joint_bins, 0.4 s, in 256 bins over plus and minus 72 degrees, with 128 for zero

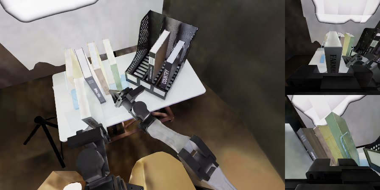R joints 57 165 128 47 2 26, 404 386 79, 57 80 17, 78 -46 -43, 0. L joints 32 20 20 -11 2 0, 213 376 165, 85 49 -20, 50 -87 1, 30. Camera 93 168 744, 44 8 -90, 19 -98 0

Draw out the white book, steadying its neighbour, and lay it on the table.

127 101 68 161 127 128 0 195 149 151 113 194 120 0
